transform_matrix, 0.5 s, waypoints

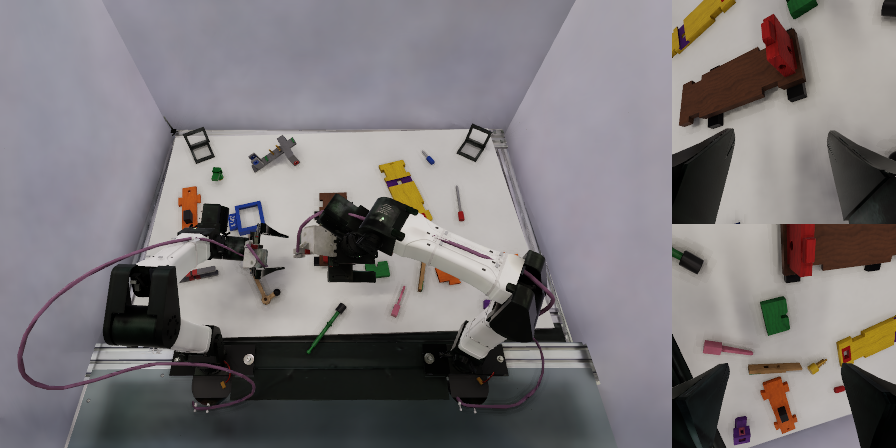R 197 -50 197, 29 22 -93, 95 2 30, 93. L 248 143 99, 5 -95 -30, -88 9 -46, 78. Camera -184 -1 961, 51 1 -86, 0 -100 -1
right matrix: -0.082 0.953 0.293 0.197 0.975 0.016 0.222 -0.050 0.207 0.303 -0.930 0.197; gripper: 0.093
left matrix: -0.464 -0.884 0.055 0.248 -0.293 0.094 -0.952 0.143 0.836 -0.457 -0.303 0.099; gripper: 0.078

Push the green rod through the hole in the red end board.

right matrix: -0.664 0.747 -0.037 0.148 0.728 0.657 0.193 -0.017 0.169 0.101 -0.980 0.121; gripper: 0.094
left gripper: 0.079
